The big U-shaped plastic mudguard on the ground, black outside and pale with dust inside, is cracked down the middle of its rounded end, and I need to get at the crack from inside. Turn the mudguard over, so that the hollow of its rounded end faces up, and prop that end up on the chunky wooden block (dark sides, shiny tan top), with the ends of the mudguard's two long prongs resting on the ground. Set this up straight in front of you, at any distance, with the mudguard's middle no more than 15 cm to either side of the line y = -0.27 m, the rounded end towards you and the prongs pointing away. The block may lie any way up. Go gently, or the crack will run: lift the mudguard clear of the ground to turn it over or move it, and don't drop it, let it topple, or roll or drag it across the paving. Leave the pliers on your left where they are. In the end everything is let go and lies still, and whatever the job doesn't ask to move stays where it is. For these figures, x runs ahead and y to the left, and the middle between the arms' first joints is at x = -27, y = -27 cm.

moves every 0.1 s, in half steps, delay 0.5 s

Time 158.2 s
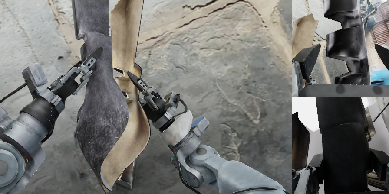C573 R482778346432471568455589493058e597756247 L471726342552523582549413493084e374690210

R504508501499498492490 L462492453500500502505
R508518499499498486490 L461496457500500502509
R511526498498498477490 L451498455498500500508
R509518497499498484490 L462500471498500500505
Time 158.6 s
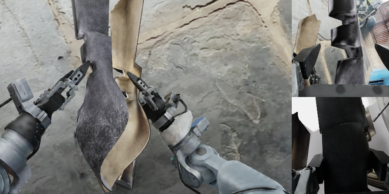C573 R482778346432472568456589493058e598756247 L465723333552523582549413493085e374679200

R509522495500496478490 L461504477498500502505
R513536496500496467490 L450502473e522446478
R521540498499496461490 L445506478e520448481
R517534497499496461490 L458506484
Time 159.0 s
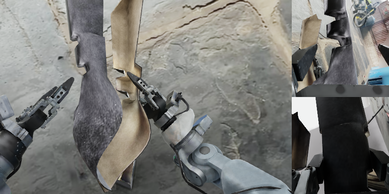C573 R483781347429478567464593492058e601755248 L457721324552523582549413493094e377666190

R515530497500496464490e532478504 L475502490
R515532497500494464490e526482505 L485504495
R518534499500496464490 L494502497
R522534502500496464490
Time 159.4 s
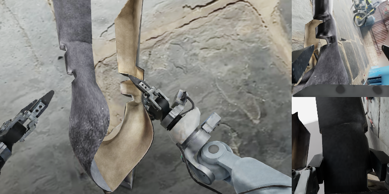C573 R486789347425497566488599491058e608750249 L447721318552523582549413494101e382655183

R518532499502494464490
R516534499503494462490
R516536499503494462490
R516532501502494466490
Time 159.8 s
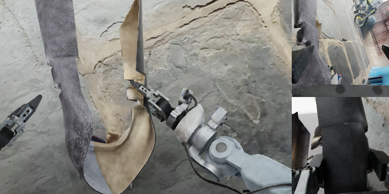C573 R489796346424516563513599491058e613746251 L444721317552524582549413494101e383652182

R512518502502498480490
R510516502501498482490e499500504
R512520500502496478490
R510518500501498482490
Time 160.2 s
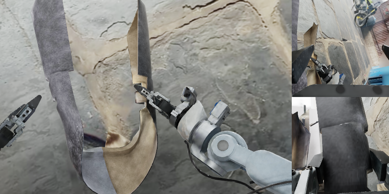C573 R494805346430538560543590493058e617743255 L444721316552524582550413494101e383652182

R506510501502498488490
R506512499500498488490
R508514501500498486490
R506512501500498486490
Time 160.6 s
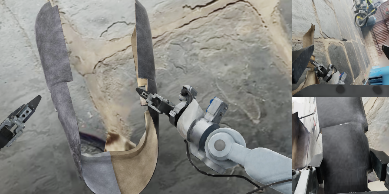C573 R497810346436549559558581495058e617741258 L444721316552524582550413494101e383652181

R504510499502498490490
R502506498501500494490
R502506500499500494490
hold
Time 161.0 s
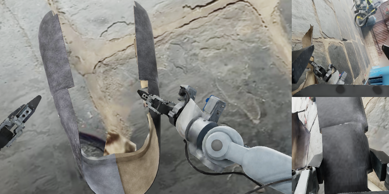C573 R498812346439554558565576497058e617741260 L444721316552524582550413494101e383652181

hold
hold
hold
hold
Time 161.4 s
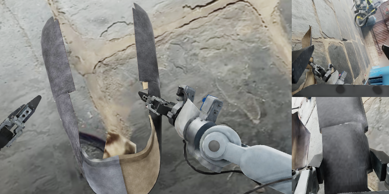C573 R499814346442558558570571498058e616741261 L444721316552524582550413494101e383652181

R502514500498500500490
R502526500494500501490
R502546502490500500490
R503556507488500498490
R505554509482500497490
R507548507480502497490
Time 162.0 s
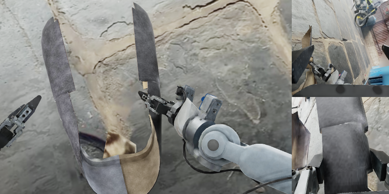C573 R499814346443558558570571498058e615741262 L444721316552524582550413494101e383652181

R506526511489502496490
R506522509489500496490
R507526507485500495490
R507524507487502496490e485508503
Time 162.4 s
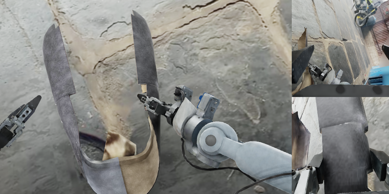C573 R498824345442564551571570492058e612743263 L444721316552524582550413494101e383652181

R507522507489502496490e486510501
R509520506490502498490
R508520503490502498490
R508520503491500496490
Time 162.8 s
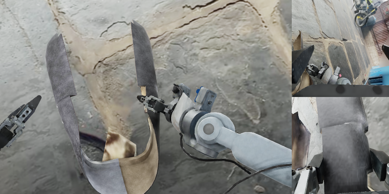C573 R498829346444570544572568485058e609744266 L444721316552524582550413494101e383652181

R508520503489500496490
R508516503491502496490
R508512503
R508508503
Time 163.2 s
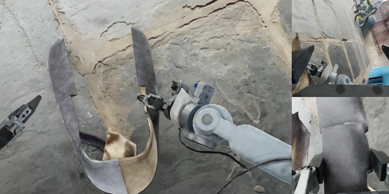C573 R498832346445574539573565479058e607745267 L444721316552524582550413494101e383652181

R508508501
R508508501
R508508501
R508508501
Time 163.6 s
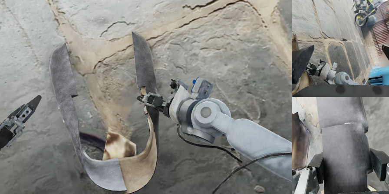C573 R498834346446577535574563476058e605745269 L444721316552524582550413494101e383652181

R508506501
R508506501
R508508501
R508506501
R508506501
R508506501
R508506501
R508506501
R508506501
R508506501498500500527
R508506501498500500527
R508506499498500498523
R501502494498500498508
R499500496
R496498497
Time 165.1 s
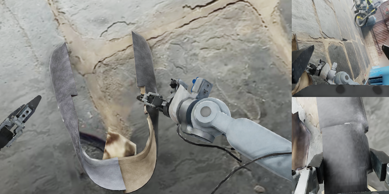C573 R498834347445576534573564476060e605745269 L444721316552524582550413494101e383652181

hold
hold
R505492495
R512484492
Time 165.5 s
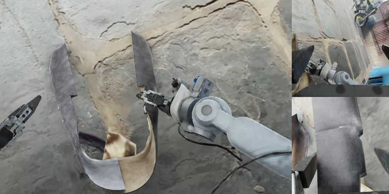C573 R499835347447577534574562475084e605745269 L444721316552524582550413494101e383652181

R525466484
R534452478
R545438474502500500516
R554430471502500502516
R555438475502500502513
R553446479500500500505
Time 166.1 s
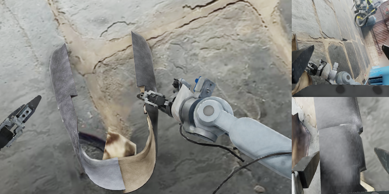C573 R501832345447577534574562475084e609743267 L444721316552524582550413494101e383652181

R539462485e535474476
R528474491e524484478
R513488494
R506496499
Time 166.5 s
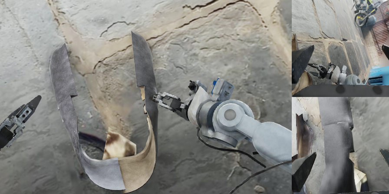C573 R512819340446577534574563475100e620736263 L444721316552524582550413494101e383652181

hold
hold
hold
hold
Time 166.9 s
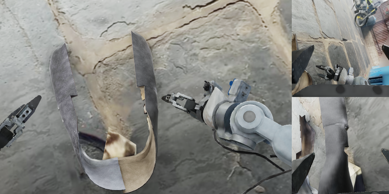C573 R519814338446577534574563475101e626731260 L444721316552524582550413494101e383652181

hold
hold
hold
hold
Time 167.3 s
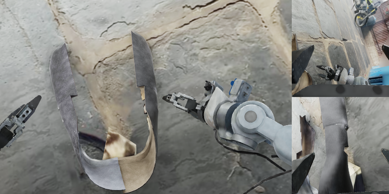C573 R518813338446577534574563475101e627731259 L444721316552524582550413494101e383652181

hold
hold
hold
hold
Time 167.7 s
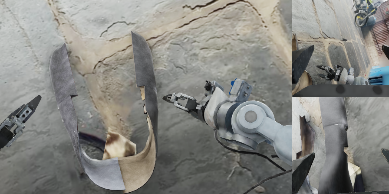C573 R519814338446577534574563475101e627731259 L444721316552524582550413494101e383652181

hold
hold
hold
hold
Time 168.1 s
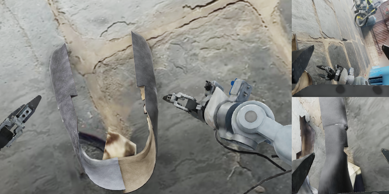C573 R519814338446577534574563475101e627731259 L444721316552524582550413494101e383652181

done
